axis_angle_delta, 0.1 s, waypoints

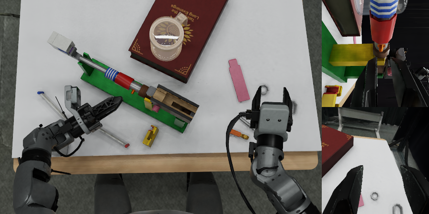R 282 -247 221, 94 -21 -25, -16 -96 22, 44. L 301 82 111, 50 -87 -1, 0 -1 100, 15. Camera 125 -11 952, 18 -1 -98, -4 -100 0

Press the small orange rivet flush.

right position: -4.1 -3.7 0.3; rotation: 0.64 -0.44 -0.63 4.8; gripper: 4.4
left position: 0.1 0.0 0.0; rotation: -0.44 -0.90 -0.04 0.2; gripper: 1.4
